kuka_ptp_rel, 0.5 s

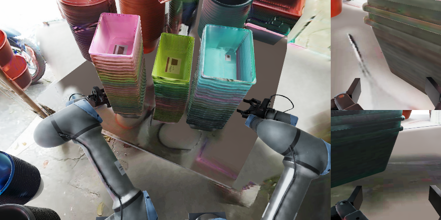R joints -124 -165 -71 -21 159 -77, 686 -522 83, 58 73 -36, 78 -63 0, 88. L joints -57 -163 -76 -27 26 85, 801 279 49, 52 -74 -43, -82 -57 0, 87. Camera 71 0 1188, 47 -3 -88, -4 -100 2

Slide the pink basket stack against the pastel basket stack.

L: PTP_REL {A1 -0.48, A2 0.62, A3 -0.07, A4 -1.37, A5 0.22, A6 0.67}
L: GRIP(87.2)
